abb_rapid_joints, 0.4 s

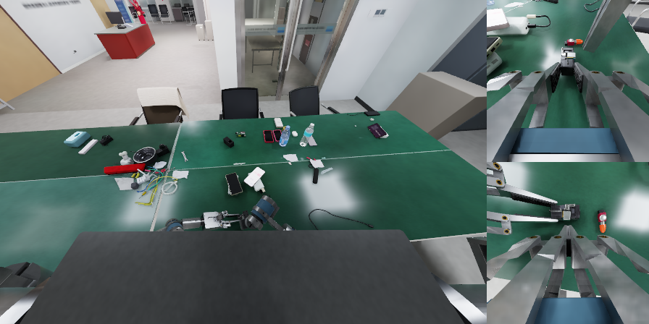R joints 113 -98 -140 -85 4 93 35, 265 -12 53, 25 8 -97, 29 -96 0, 0. L joints -79 -66 147 -95 -43 19 46, 295 38 25, 24 -79 -57, -96 -29 0, 25. Torso joints 154. Base. Camera 56 -2 882, 62 0 -79, -1 -100 0
T_ROB_R: MoveAbsJ [112.7,-97.6,-139.8,-84.9,4.3,92.7,34.6], vmax, fine, tool0;
T_ROB_R: g_MoveTo 0.0;
T_ROB_L: MoveAbsJ [-79.2,-66.0,146.6,-95.3,-43.4,19.0,46.3], vmax, fine, tool0;
T_ROB_L: g_MoveTo 24.9;
Set_torso [154.3];
Set_base [0.0,0.0,0.0];

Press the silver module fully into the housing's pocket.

T_ROB_R: MoveAbsJ [113.6,-98.4,-140.0,-80.2,4.3,89.3,35.2], vmax, fine, tool0;
T_ROB_L: g_MoveTo 0.0;
